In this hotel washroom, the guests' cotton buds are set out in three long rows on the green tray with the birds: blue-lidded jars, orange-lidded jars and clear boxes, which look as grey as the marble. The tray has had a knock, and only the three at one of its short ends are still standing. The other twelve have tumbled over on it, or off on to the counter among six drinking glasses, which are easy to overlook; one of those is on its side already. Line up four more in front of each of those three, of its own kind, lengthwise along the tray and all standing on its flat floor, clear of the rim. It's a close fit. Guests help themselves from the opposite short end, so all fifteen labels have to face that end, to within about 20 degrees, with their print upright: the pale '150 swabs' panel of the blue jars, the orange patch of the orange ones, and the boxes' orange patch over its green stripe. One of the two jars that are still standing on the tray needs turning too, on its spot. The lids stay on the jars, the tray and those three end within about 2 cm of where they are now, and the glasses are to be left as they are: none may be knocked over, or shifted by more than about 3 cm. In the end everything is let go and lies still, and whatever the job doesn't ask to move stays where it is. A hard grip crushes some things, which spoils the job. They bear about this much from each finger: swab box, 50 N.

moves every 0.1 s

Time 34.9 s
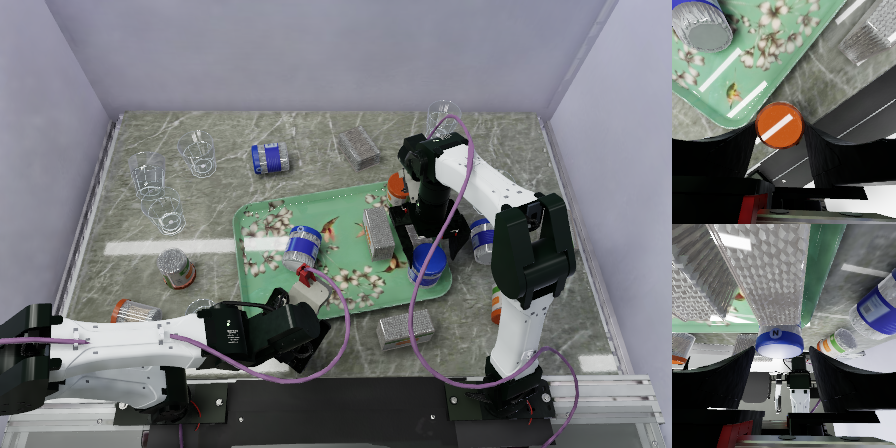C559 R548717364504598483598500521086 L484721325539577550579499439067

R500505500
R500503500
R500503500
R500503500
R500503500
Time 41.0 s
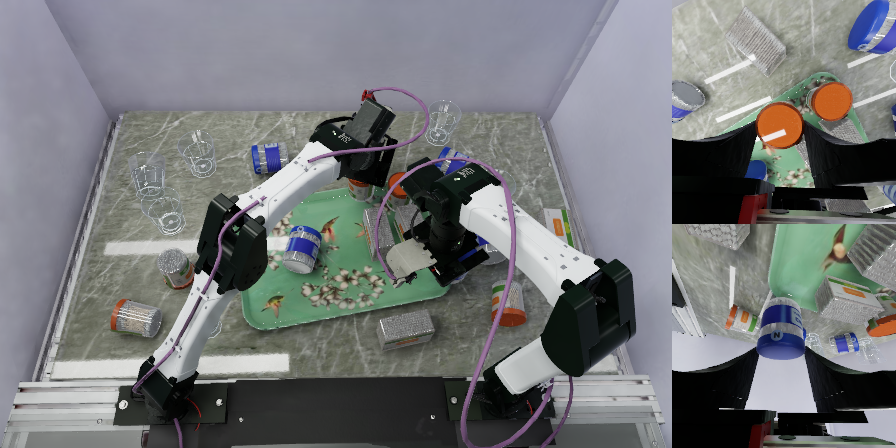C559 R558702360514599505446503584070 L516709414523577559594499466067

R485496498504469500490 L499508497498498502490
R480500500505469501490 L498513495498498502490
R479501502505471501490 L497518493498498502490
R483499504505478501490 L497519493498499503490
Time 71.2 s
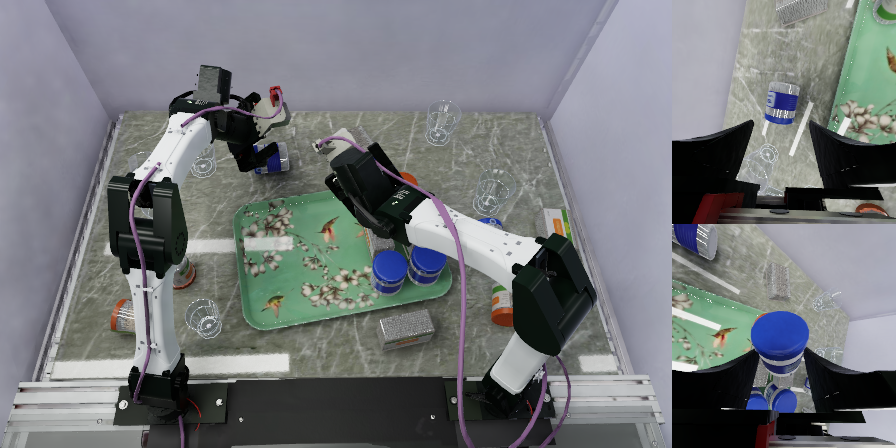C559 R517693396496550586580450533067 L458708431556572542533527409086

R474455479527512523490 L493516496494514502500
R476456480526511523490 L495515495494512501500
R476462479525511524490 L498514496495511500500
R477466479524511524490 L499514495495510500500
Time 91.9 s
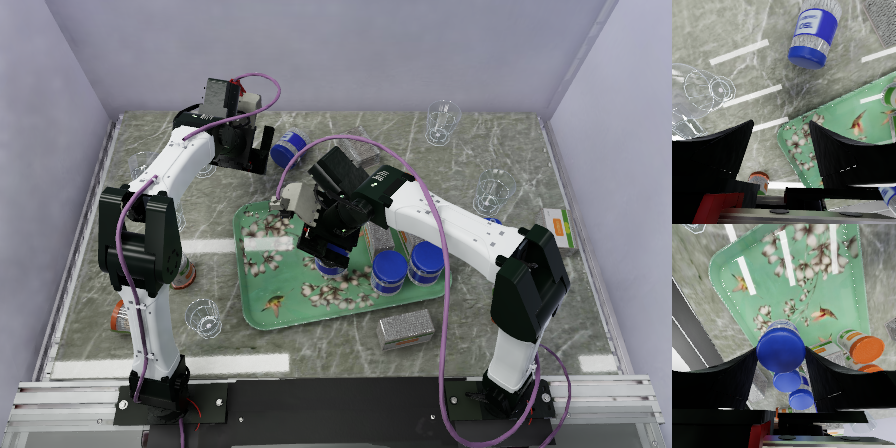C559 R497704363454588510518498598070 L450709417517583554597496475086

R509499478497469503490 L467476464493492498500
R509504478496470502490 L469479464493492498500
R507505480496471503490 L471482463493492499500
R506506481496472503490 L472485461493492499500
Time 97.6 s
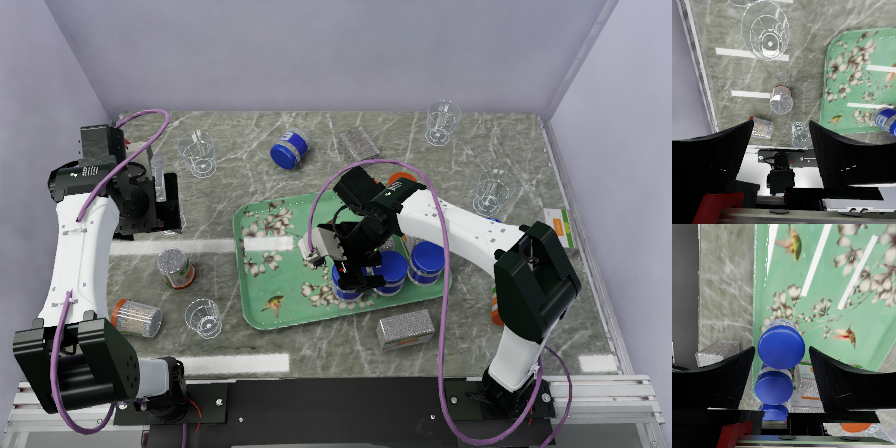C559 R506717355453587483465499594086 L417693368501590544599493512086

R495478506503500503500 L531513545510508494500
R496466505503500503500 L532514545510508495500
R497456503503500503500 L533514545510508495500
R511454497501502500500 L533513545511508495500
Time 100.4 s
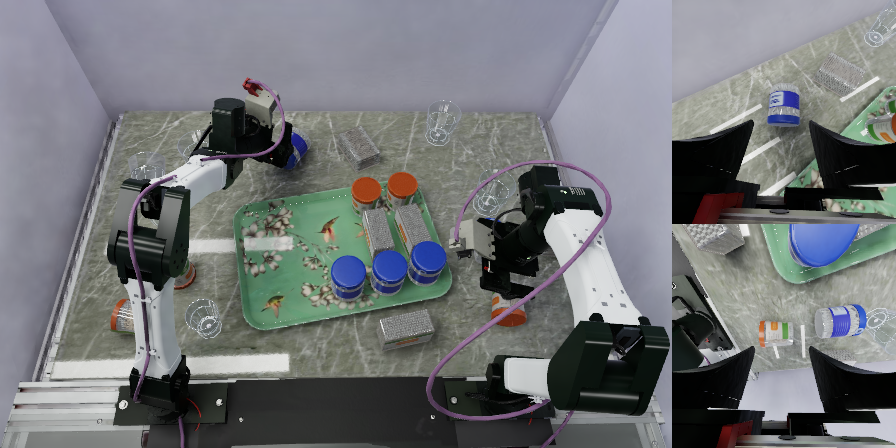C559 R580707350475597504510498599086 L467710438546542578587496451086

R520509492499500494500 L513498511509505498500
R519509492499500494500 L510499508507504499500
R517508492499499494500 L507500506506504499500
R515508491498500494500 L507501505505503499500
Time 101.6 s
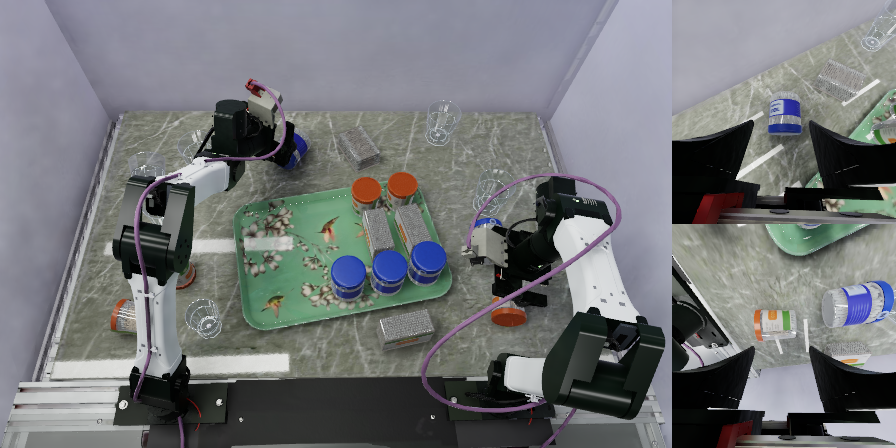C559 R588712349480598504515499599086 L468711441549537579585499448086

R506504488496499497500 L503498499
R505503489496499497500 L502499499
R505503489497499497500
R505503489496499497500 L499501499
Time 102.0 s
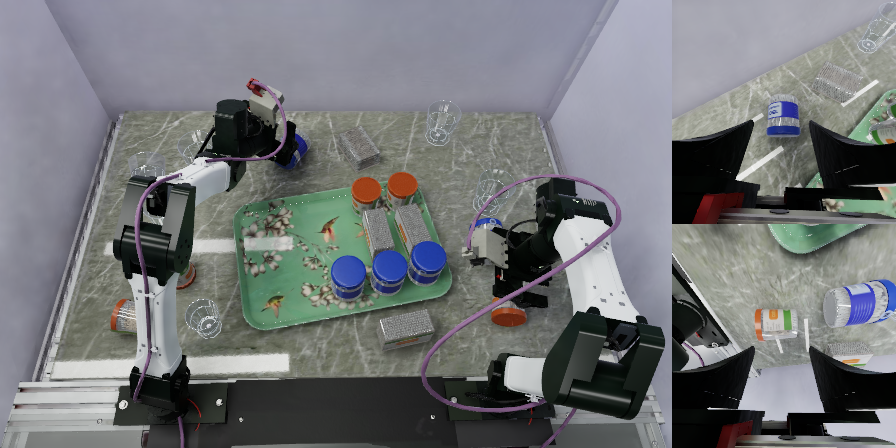C559 R588712348481598504515499599086 L469710441550536579585499447086

R504502490497499497500 L498501499
R503500493498499498500 L498501499
R501500494 L498501499
R500500496 L498501499
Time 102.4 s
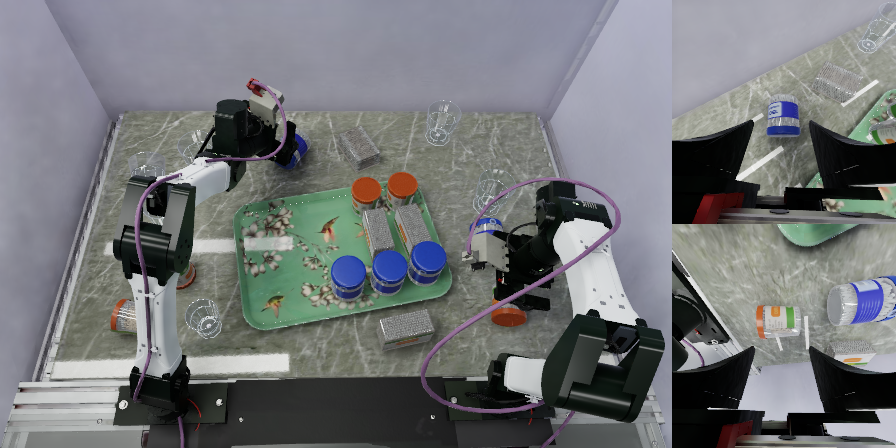C559 R589713347483599503514499599086 L469710441550536579585499447086

R500500497 L498501499
L498501499
L498501499
L499501499
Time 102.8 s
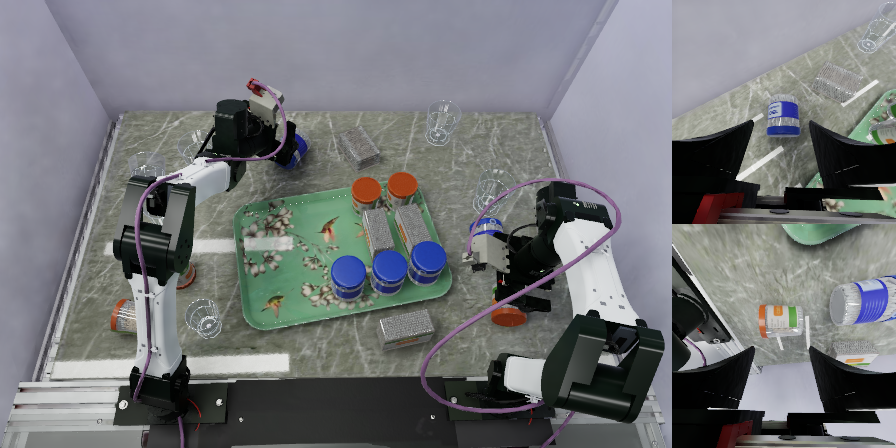C559 R589713346483599502514501599086 L469710441550536579585499447086

L499502499
hold
L499501499
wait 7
R499508503 L499512498499498500500
R498515505501499501500 L497524495498497501500
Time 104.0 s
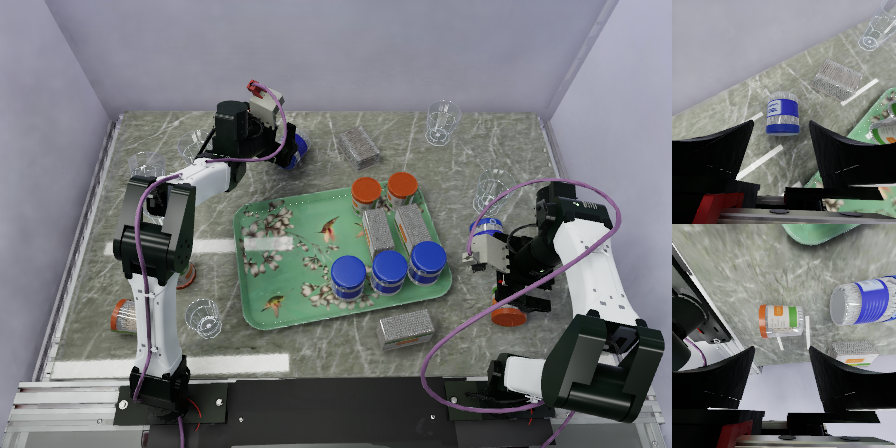C559 R589713346483599501514501599086 L469712440549537579585498447086

R497523504 L497531495498497501500
R497528505500498501500 L499530499500497500500
R498527507 L502526504
R499525508 L503527505
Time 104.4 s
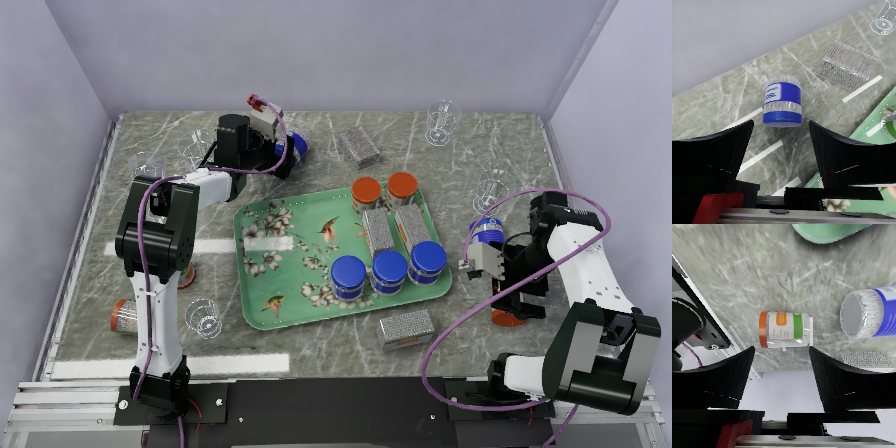C559 R589720345482598498513504599086 L468719438547540578586498449086

R499518508504499500500 L504520505
R498516507504499500500 L504516506
R498516507503499501500 L504512507503499499500
R498514506 L504510507503499499500
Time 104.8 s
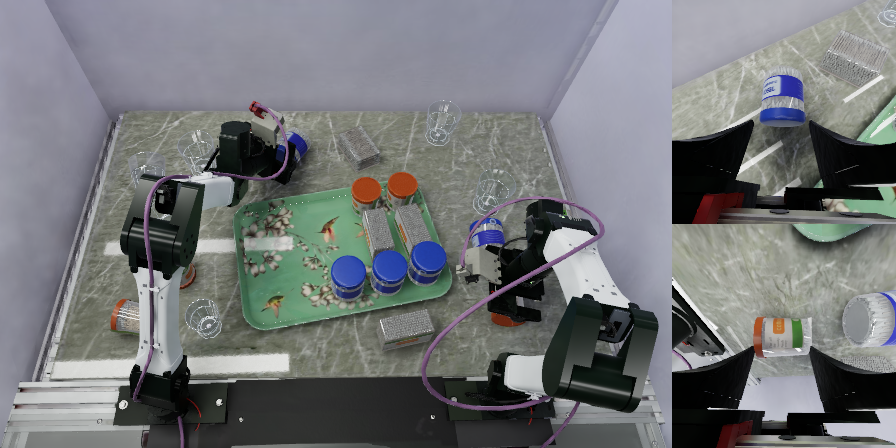C559 R589725345482598499513503599086 L468725439547540579586499449086

R498513506 L504512506503499499500
R498512506503499500500 L504512505
R498510505503499500500 L504511505
R498510502 L504511504
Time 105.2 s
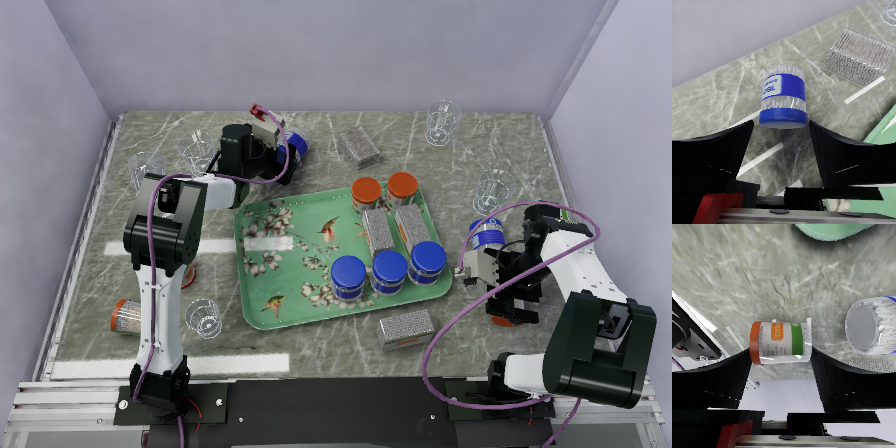C559 R589728346483598500513503599086 L468727439547538580586499449086

R497509501501500501500 L504512504
R498507500 L505509505502500499500
R499504500 L505506505
R499503501 L505504504
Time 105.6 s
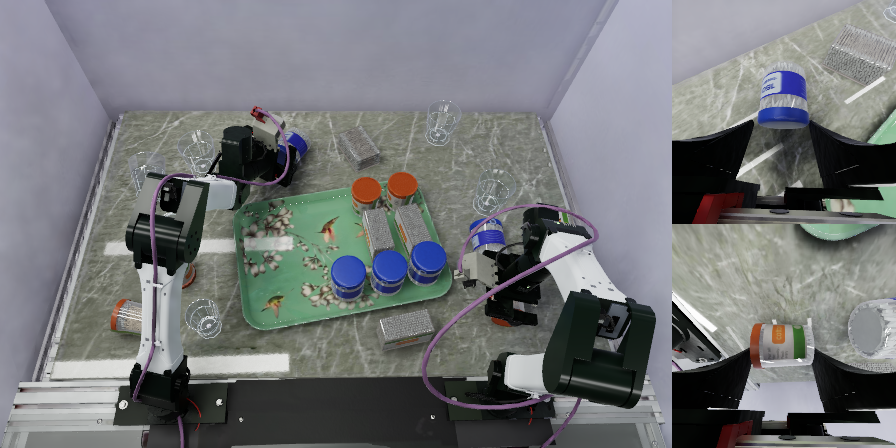C559 R589729345482598499513503599086 L468728440547538580586499449086

R499503501 L505502504
R498503501501500500460 L505502504502501499460
R498503501501500500460 L505502504502500499460
R498503501501500500460 L505502504502500499460
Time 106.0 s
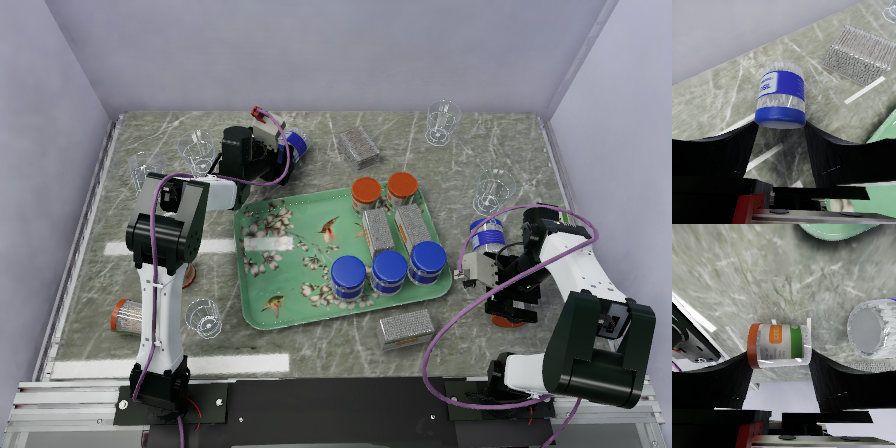C559 R589729345483598500513503599077 L468728440547538580586499449070

R499503501501500500460 L504502504502500499460
R499503501501500500460 L504502504502500499460
R499503500 L503502503501500499460
R499502500 L502502502
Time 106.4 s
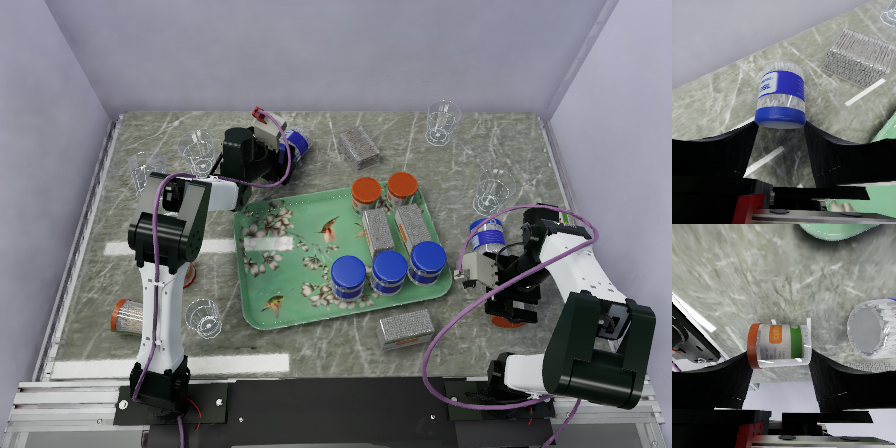C559 R589729345483598500513502599077 L469728441548535580586500449070

R499502500 L501502501
R499502501 L500502500
R499503501 L500502500
R499503500
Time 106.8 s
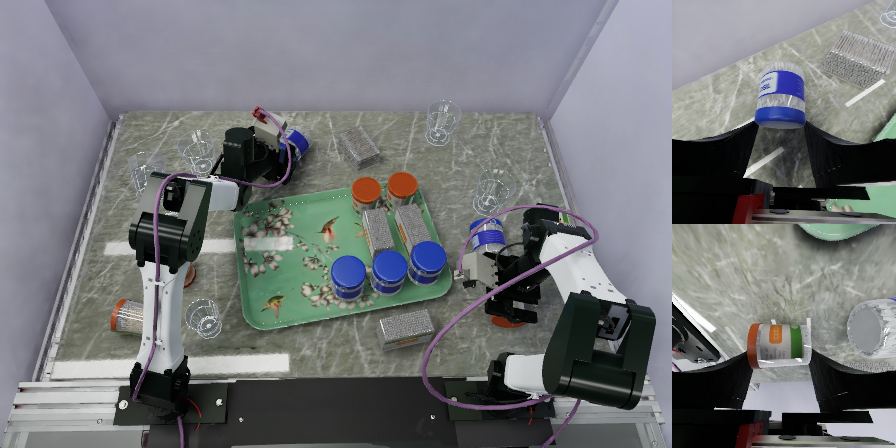C559 R589729345483598500513502599077 L469728441548535581586500449070

R499502500 L499502499
R499503500 L499502499
R499503501 L499502499
R499503501 L499502499
R499502501 L499502498
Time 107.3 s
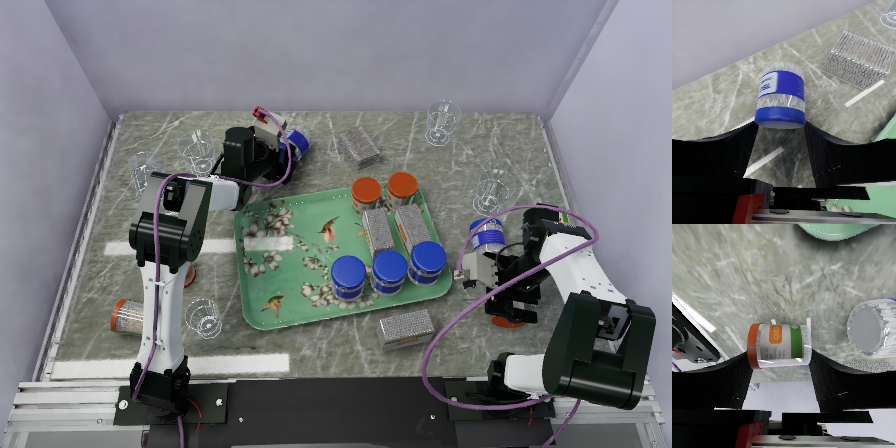C559 R589729345483598500513502599077 L469728441548535580586500449070

R499503500 L499502498
R499502501 L499502499
R499503500 L499502499
R499503501 L499502498
R499503501 L499502498
R499502501 L499502499
R499502501 L499502499
R499503501 L499502499
R499502501 L500502499
R499502501 L500502499
R499502501 L499501499
R499502501 L499501499
R499502501 L500502499
R499503501 L500502499
R499502501 L500501499
R500488502502500500490 L500488499
R500473504 L500474500
R489455508503501504490 L501460497497497498490
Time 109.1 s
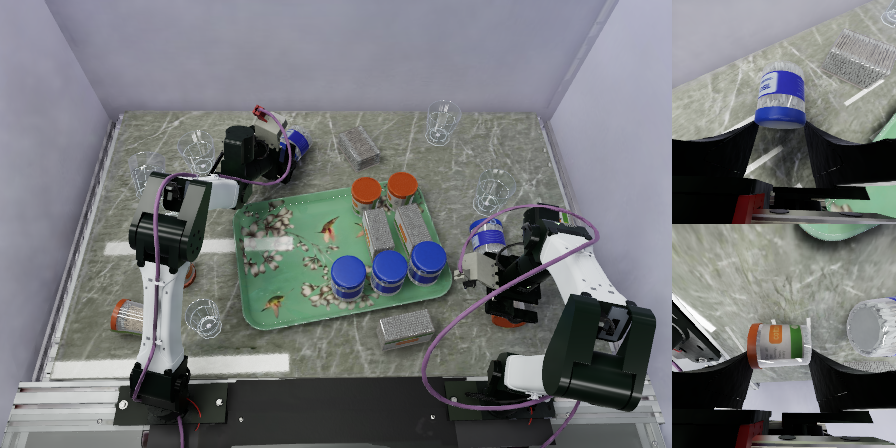C559 R589728345483598500513502599077 L469728441548537580586499449070

R478438513504502508490 L502446495496494496490
R469438515504502511490 L503443491494492495490
R463447511500503512490 L505442490495490494490
R462457506497503513490 L506441491497490493490
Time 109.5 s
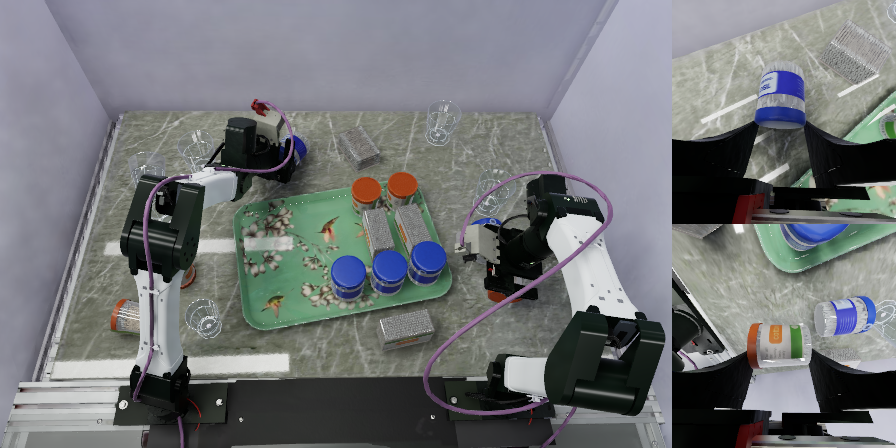C559 R582711352475597506512496599077 L469725434542551575590489457070

R462462508496504512490 L506440488497488492490
R463464512497504512490 L507439487497486491490
R469470511498504510490 L506440491500488492490
R468471513499504510490 L507440487499487491490
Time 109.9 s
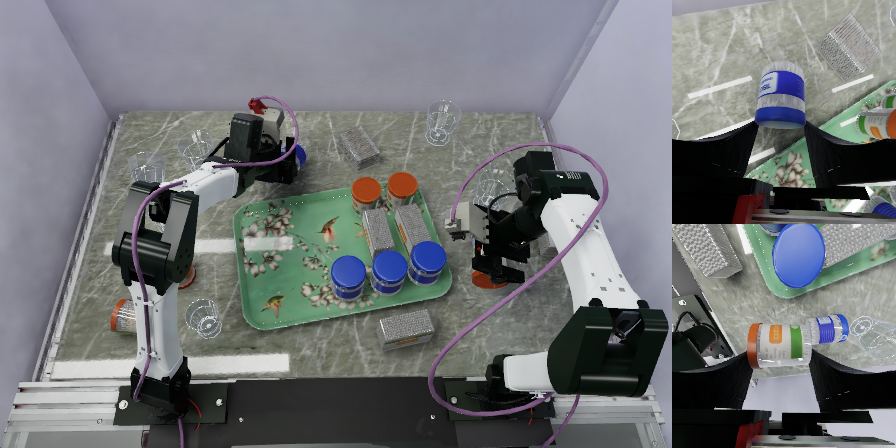C559 R574703356468594505513499599077 L470722427536561571593481469070

R467472516499504510490 L507441483497485490490
R463471522500503510490 L507443478494484490490
R462472525502503511490 L508443477494484490490
R461475526503503511490 L508444475494483489490
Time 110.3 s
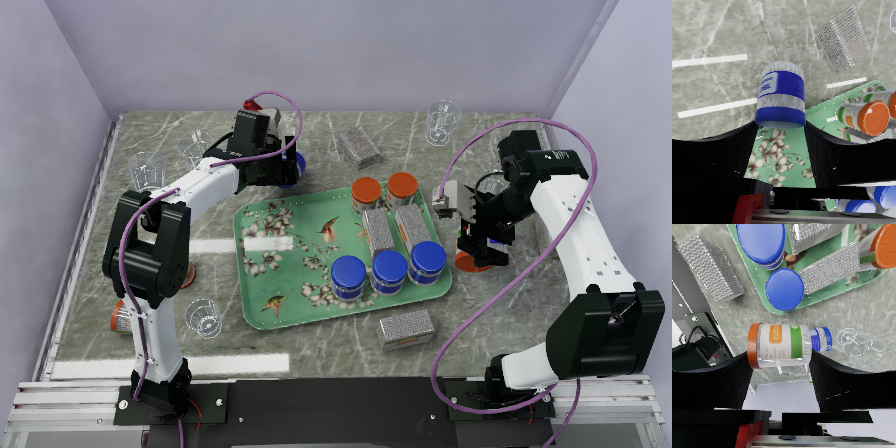C559 R564697362460592506514500599077 L471715416529571564595473487070

R460476528503504511490 L507449472492482489490
R469480524504503509490 L505455482497486491490
R467481527505503510490 L506457481496486491490
R464481528505503511490 L507458478495485491490
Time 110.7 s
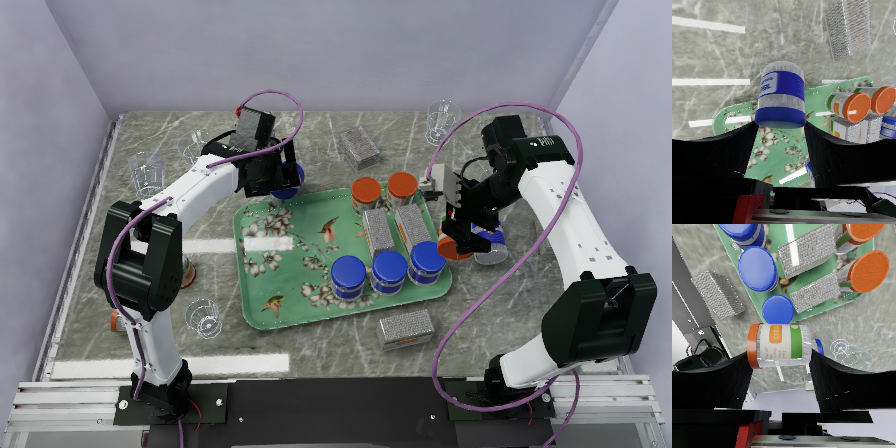C559 R556694367455589506516501599077 L472712405524580555594468506070

R457480533505502512490 L508458471492483490490
R452480537506502513490 L509456467491482490490
R452482536506502514490 L511458465490483488490
R452482536507502515490 L512462463488483488490
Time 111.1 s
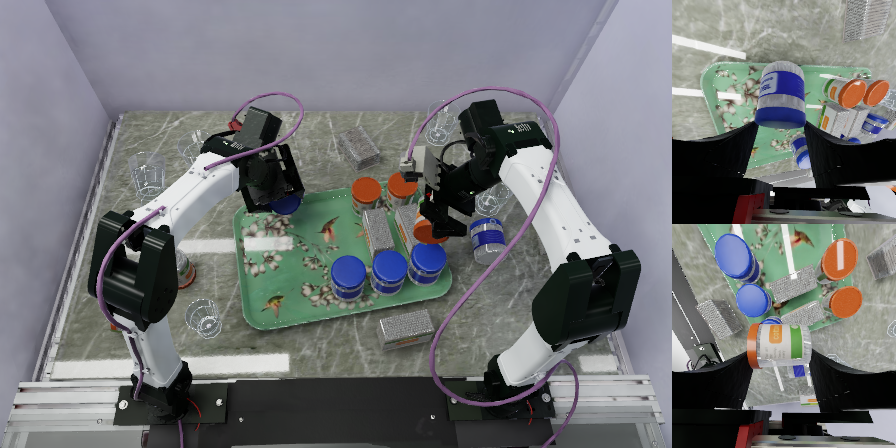C559 R545692375448585507517502599077 L474707393520588543590466527070

R451482536507502515490 L512467462487483488490
R450481538508502516490 L513470462486482488490
R449481538508502516490 L513472462485482488490
R449480538508501517490 L513472462485482488490
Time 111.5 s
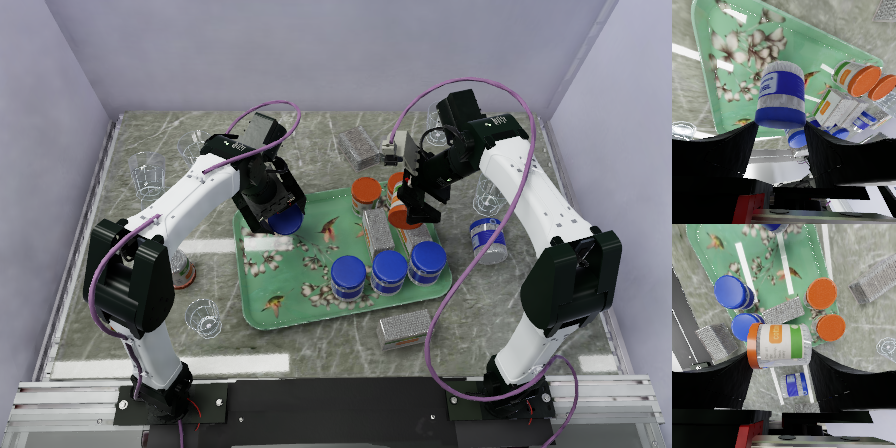C559 R533692383440579510518502598077 L475705379518595527582470549070

R449480539508501517490 L513474462485482489490
R448479539508500517490 L514476462485482489490
R448479539509500517490 L514479461484483490490
R447478538509500517490 L514483461483483490490
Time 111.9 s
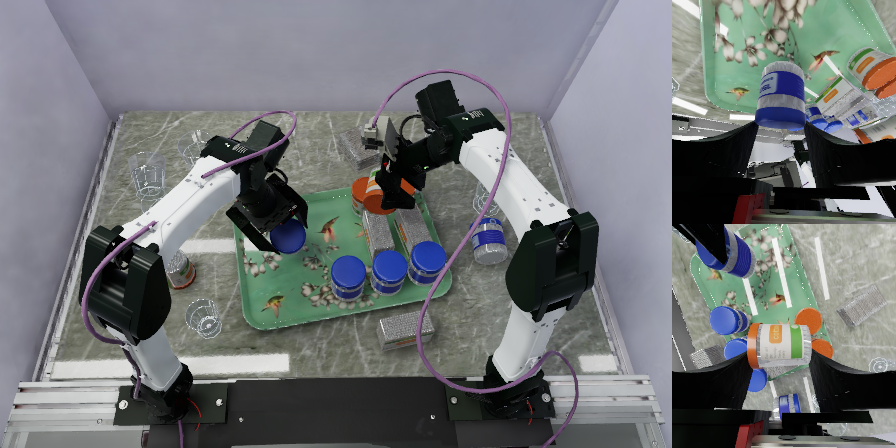C559 R523693390433573511519502598077 L478703369520597513572477566070

R448477538508500517490 L513490460481483491490
R447476539508500518490 L513496459480483491490
R448476539508499518490 L515500462480483492490
R448478538508499517490 L517500466480483492490
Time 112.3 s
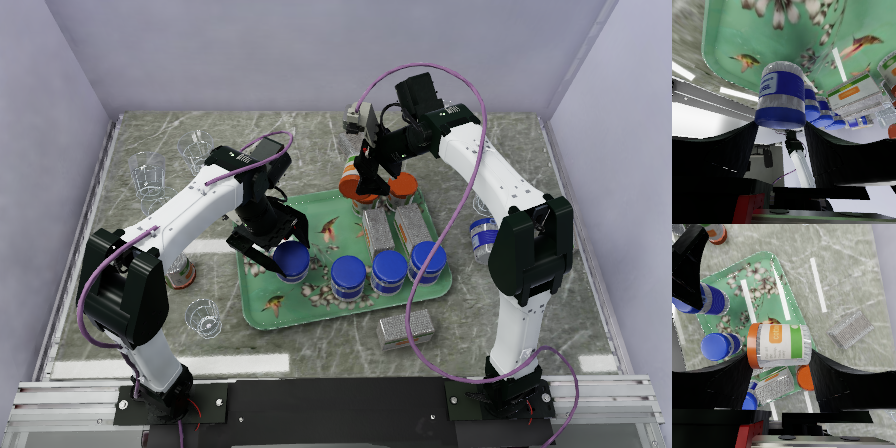C559 R509694401425565514519502598077 L480705356523597493557492582070

R448479537508499517490 L517502477484484493490
R448480537508500516490 L516506485487486494490
R449484536508500516490 L512503492492490495490
R450486536508500516490 L510500497496494496490
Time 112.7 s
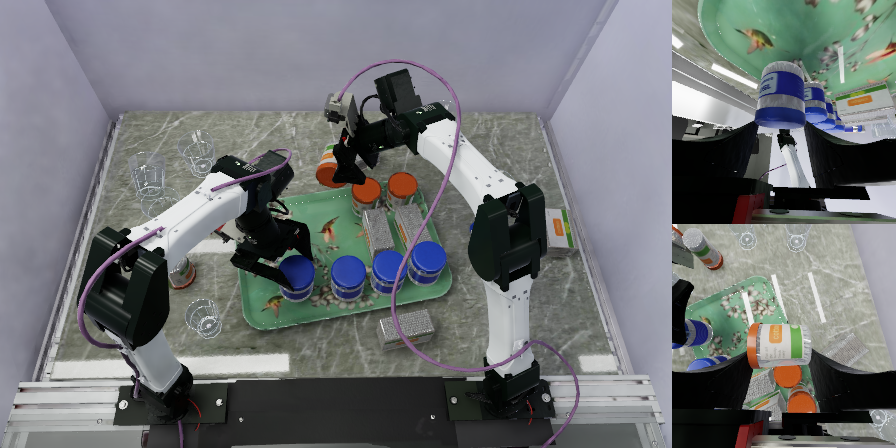C559 R498696409420558515520503598077 L483707351526595484546503589070

R450489534508499516490 L509498501499497495490
R450490532508499516490 L508498501500499496490
R449490530509499516490 L512504504502500495490
R449491528509499515490 L515511507503500494490
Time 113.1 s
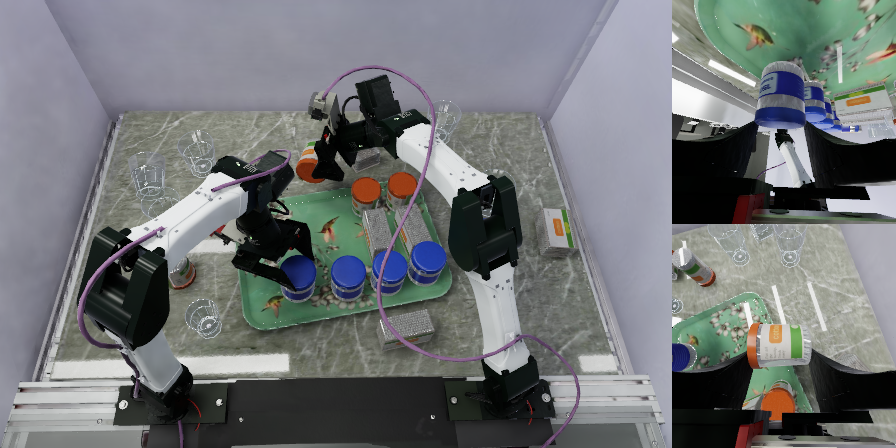C559 R487704417416551516521505598077 L484708351527595484544503590070

R449491527509500515490 L516516507503500495490
R451492527509500514490 L514517507502500496490
R457489524509500513490 L513513506502500496490
R463487522509500512490 L511509505502500496490
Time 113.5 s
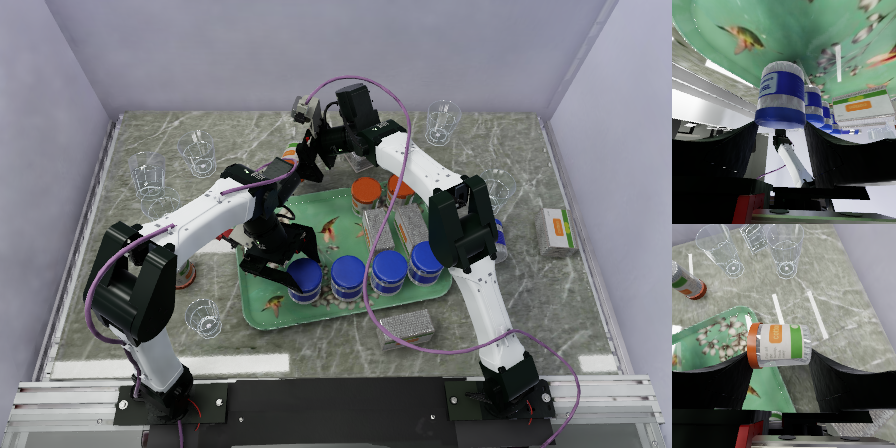C559 R476711422413546516521506598077 L486713352528595484544502590070

R467484520509501512490 L509506504502501497490
R474478517509501511490 L508504503502501497490
R478479515509500509490 L506504502
R481480514509500508490 L505503500500500498490
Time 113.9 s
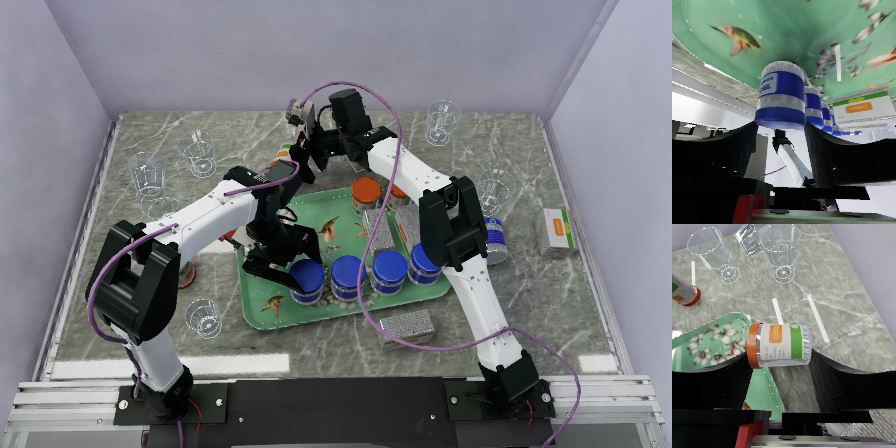C559 R472715424411543517522507597077 L487714352528595485544501590070

R482482514509500508490 L504503500
R483484512508500507490 L504503499
R483484511508500507490 L504503499
R483484511508500507490 L504503499
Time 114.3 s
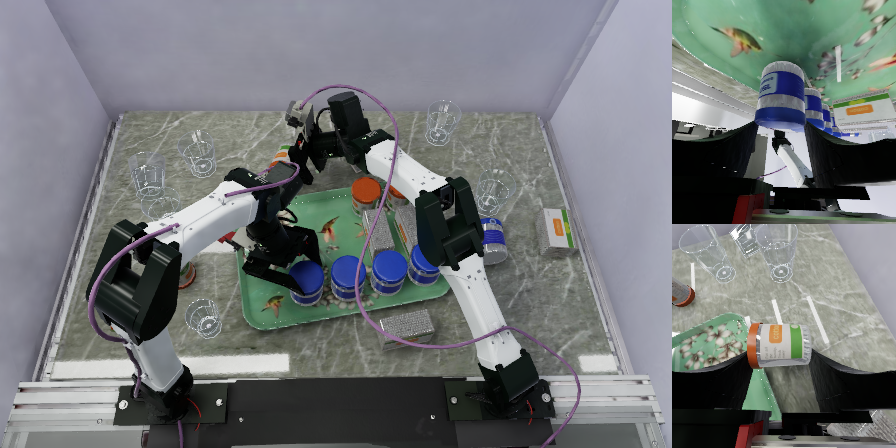C559 R471718426411542518523507597077 L487715352528595484544502590070

R483482511508500507490 L505502499500501498490
R483481511508500507490 L505502499
R484479511508500506490 L504502499
R485476510508499506490 L504502500
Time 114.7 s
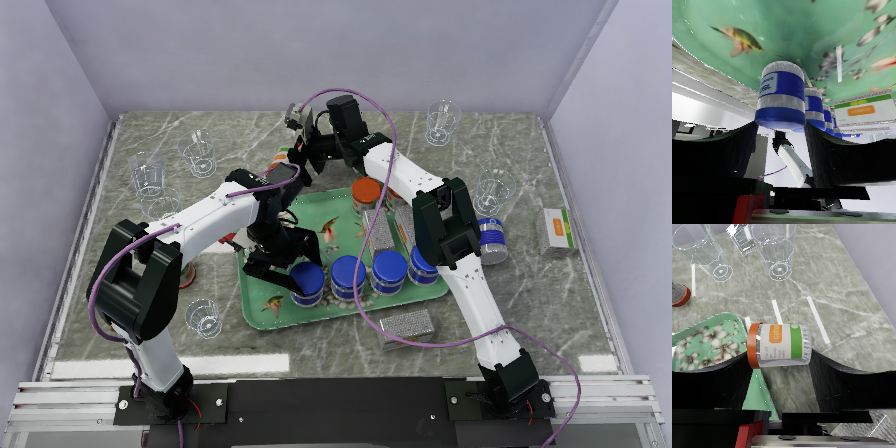C559 R471720427411541518523507597077 L487715352528595484544502590070

R486473509509499506490 L504501500
R487473507508499506490 L504501500
R487475506508499506490 L504501500
R487475506508499506490 L504501500
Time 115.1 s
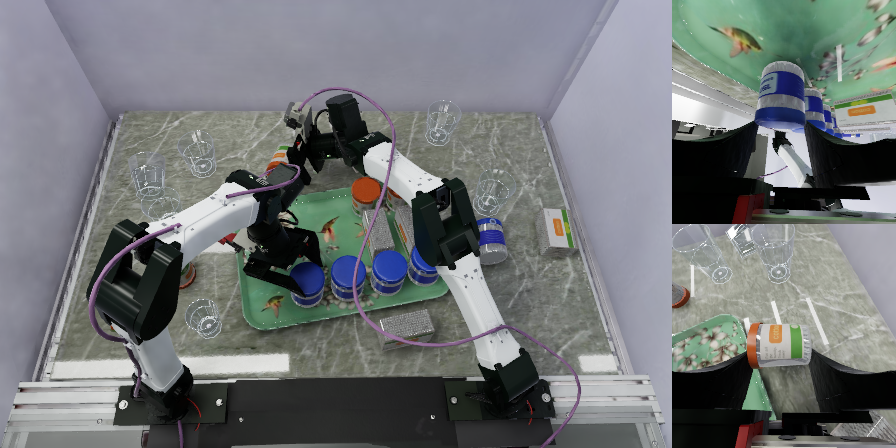C559 R470719427410540519523506597077 L488716352529594484544502590070

R488476506507499505490 L503500500
R491480505506500504490
R495489503503500503490
hold
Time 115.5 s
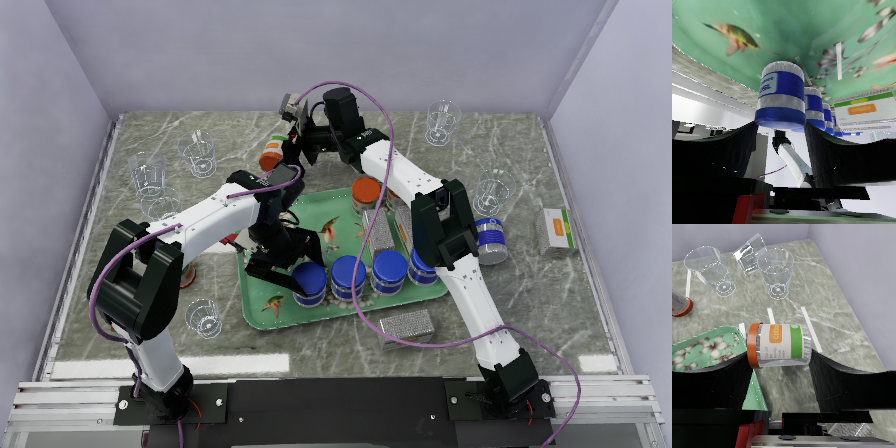C559 R466713429408534520522500598077 L488716352530594484544501590070

R502504500
R503505499
R503506499
R503506499
R503506499
R503506499
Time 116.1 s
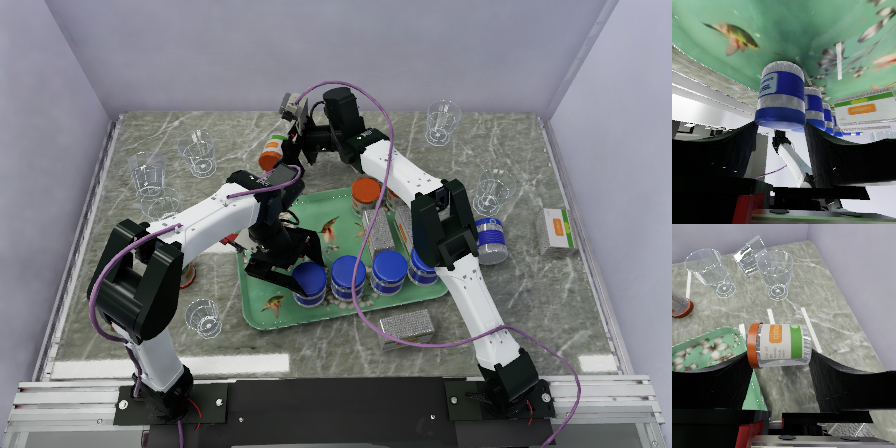C559 R466713429408534520522500598077 L488716352530594484544501590070

R503506499
R502504499
R501502499
hold
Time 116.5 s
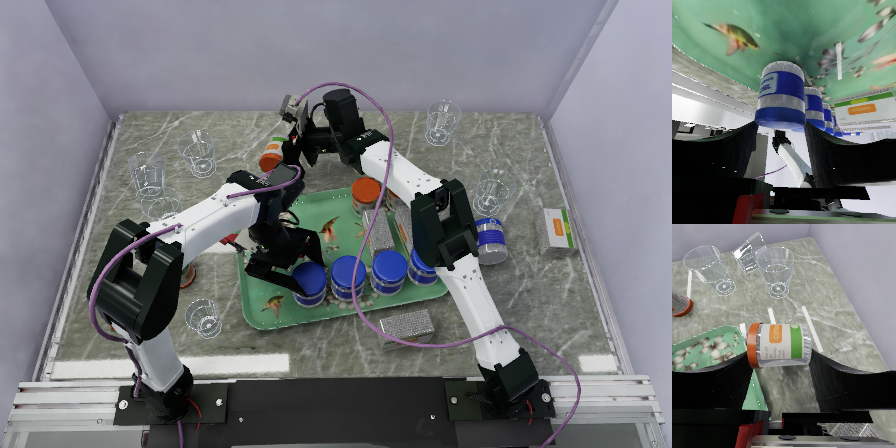C559 R466714429408535520522501598077 L488716352530594484544501590070

hold
R502515498498500498490 L500500500500500500517
R503530496496500497490 L500500500500500500517
R503542495495500497490 L500500501500500500517
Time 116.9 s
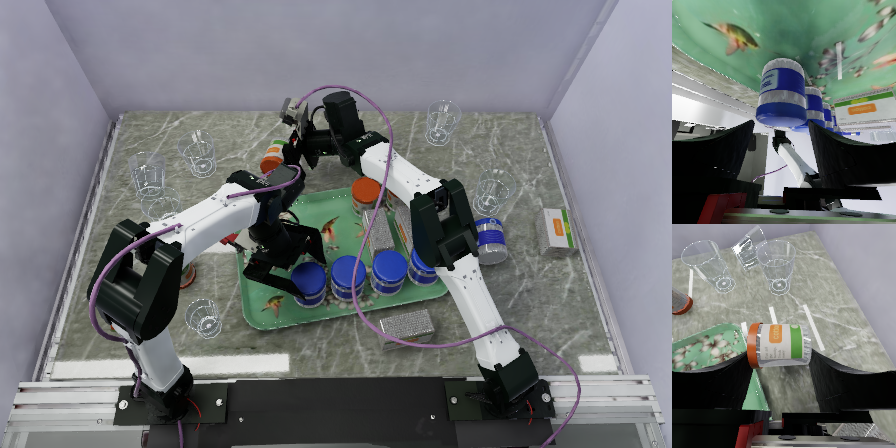C559 R467717428409537519522503598077 L488716352530594484544501590085

R502538497497500498490
R500529500
R499518502
R498509504503500501490
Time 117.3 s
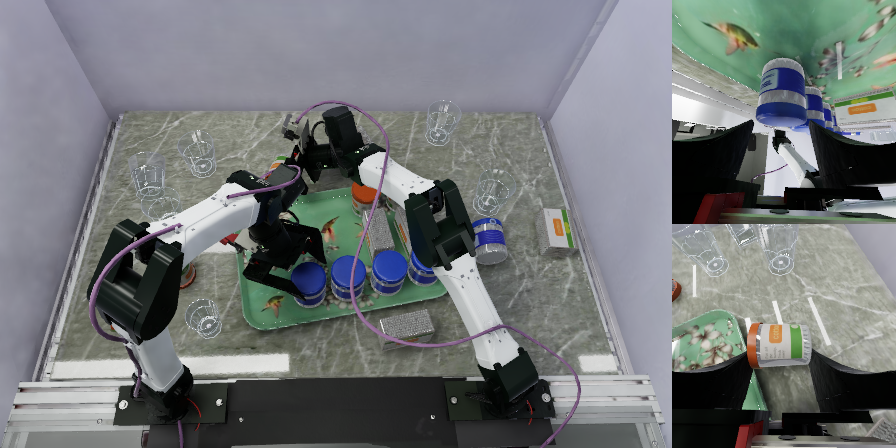C559 R468728426410540517522507597077 L488716352530594484544501590086

R498506505504500502490
R498508504503500501490
R499511503 L497489504
R498512502 L494479508502500499500
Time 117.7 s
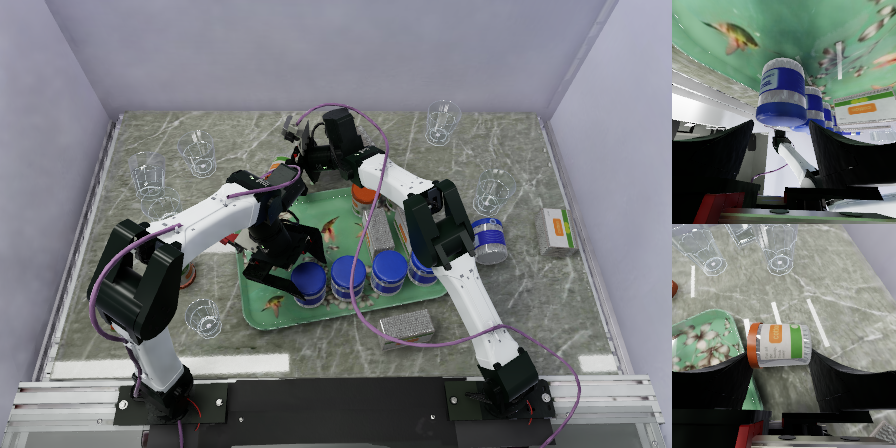C559 R468729426410539518522506597077 L488716352530594484544501590086

R499510503 L490467510
R499511503502500501490 L485460509502502500500
R499510503 L478465504501510501500
R499508503502500501490 L474471498501518502500
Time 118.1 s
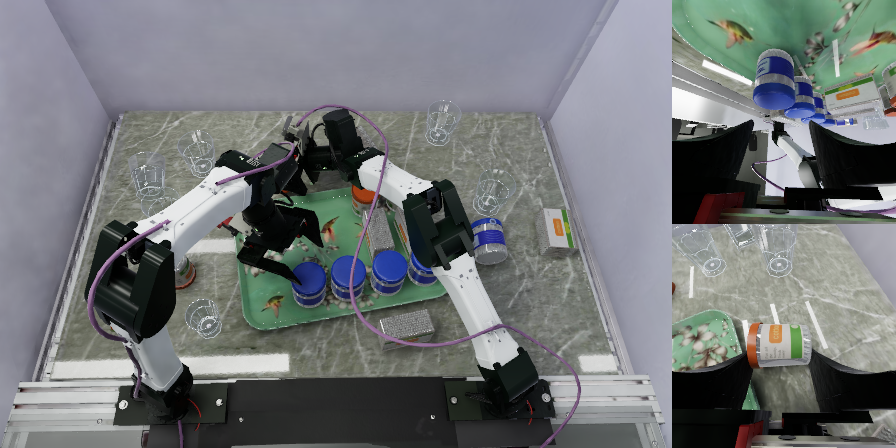C559 R467729427409537519522504598077 L486705356531594486547497588086

R499508502 L469481494502525503500
R499507502502500500490 L466488493501528504500
R499506502 L463494495502530505500
R499505503502500500490 L461495496503531505500
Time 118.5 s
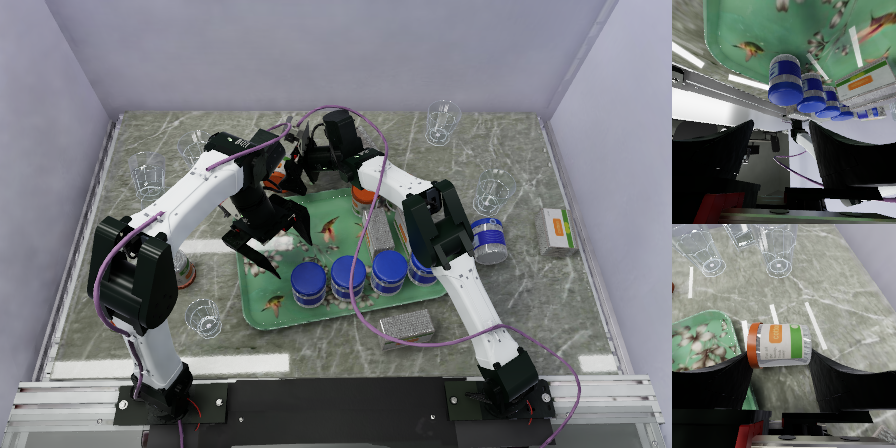C559 R467729427409537519522504598077 L479702356527595482566496575086

R499502504503500501490 L460496497503532504500
R499499504503500501490 L459496497503532504500
R499500504503500501490 L459497499503532504500
R498500503 L459499499503532504500
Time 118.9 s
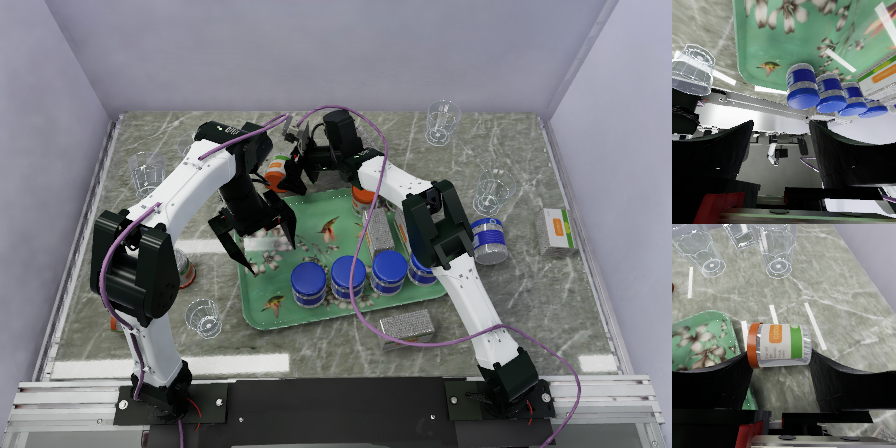C559 R467729427409536519522503598077 L469701356520596479584495553086

R498500503 L459499500503533504500
R499500503 L459499500503533504500
R499500503 L459498502502533504500
R499501503 L459498502502532504500
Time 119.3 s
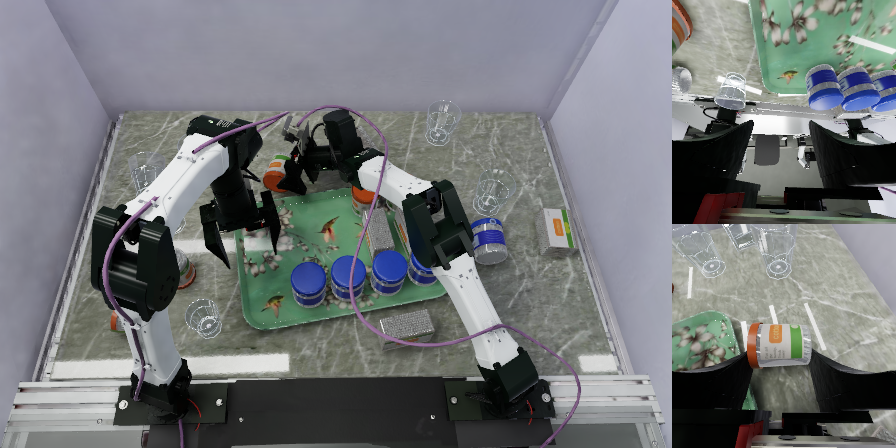C559 R467729428409536519522503598077 L459702357512597477596495527086

R499501502 L458498504502532505500
R499502502 L458498504502532505500
R500502501 L458497506502532505500
L459497508502532504500
